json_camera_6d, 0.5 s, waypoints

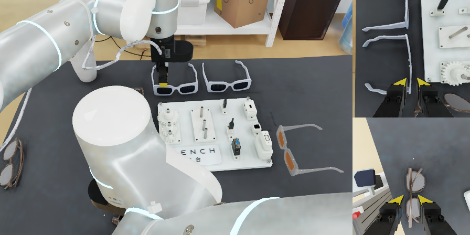R -80 229 640, 0 65 76, 29 -73 62, 27. L -42 -113 913, -1 63 77, 2 77 -63, 19. Camera 685, 0 -65 -76
{"right": {"position": [-0.080, 0.229, 0.640], "rotation": [-0.957, -0.223, 0.185, 0.289, -0.730, 0.619], "gripper": 0.027}, "left": {"position": [-0.042, -0.113, 0.913], "rotation": [1.000, -0.012, 0.017, 0.020, 0.772, -0.635], "gripper": 0.019}}

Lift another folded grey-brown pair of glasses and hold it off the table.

{"right": {"position": [-0.079, 0.241, 0.652], "rotation": [-0.955, -0.226, 0.193, 0.297, -0.723, 0.623], "gripper": 0.000}, "left": {"position": [-0.040, -0.171, 0.848], "rotation": [1.000, -0.017, 0.014, 0.022, 0.779, -0.627], "gripper": 0.047}}
